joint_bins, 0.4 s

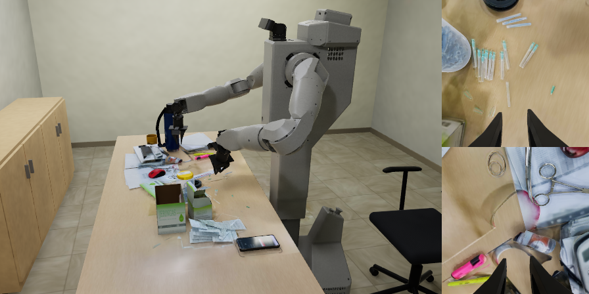R joints -35 -55 49 92 24 -36 81, 552 -351 159, 0 0 -100, 99 -16 0, 22. L joints 51 62 -90 -123 57 48 0, 379 97 161, 14 -40 -90, -92 -39 3, 23. Camera 574 1788 904, -12 -93 -34, -99 12 0

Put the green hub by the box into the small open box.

128 128 128 128 128 128 128 64 134 115 95 123 76 124 153 67
